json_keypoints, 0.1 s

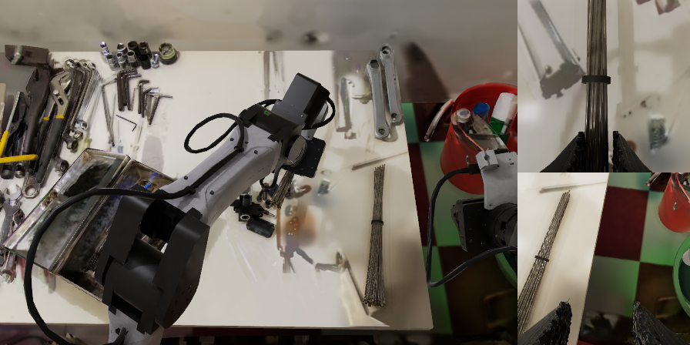R 283 -287 161, 55 8 -83, 14 -99 0, 41. L 436 -41 66, 37 -21 -91, -41 -91 4, 19. Camera -6 11 855, 46 2 -89, 0 -100 -3
{"right": {"points": [217.3, -296.6, 261.0, 278.7, -256.3, 161.2, 287.6, -317.0, 161.0]}, "left": {"points": [391.4, -16.7, 175.0, 427.6, -59.1, 66.9, 443.6, -23.7, 65.4]}}

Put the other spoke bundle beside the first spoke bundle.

{"right": {"points": [217.3, -296.6, 261.0, 278.7, -256.3, 161.3, 287.6, -316.8, 161.0]}, "left": {"points": [360.3, -32.2, 189.4, 410.2, -59.7, 83.3, 416.7, -40.8, 83.4]}}
